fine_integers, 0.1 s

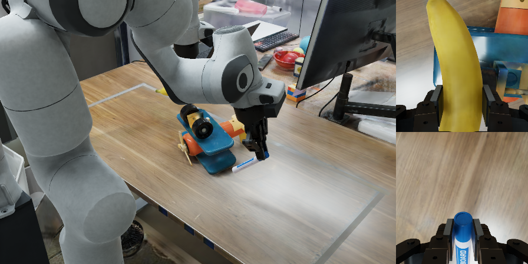R 474 -306 187, 20 -20 -96, -93 -34 -12, 16. L 578 44 214, 10 0 -100, -30 -95 -3, 33. Camera -277 -785 800, 62 57 -54, 68 -73 0
47392,-30554,18665,24904,-17776,4394,1621,57783,4407,21444,-30806,4840,-1503,3337

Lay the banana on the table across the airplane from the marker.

49854,-30305,17817,24779,-16992,5691,40,58401,7252,21546,-31290,3913,-1851,40
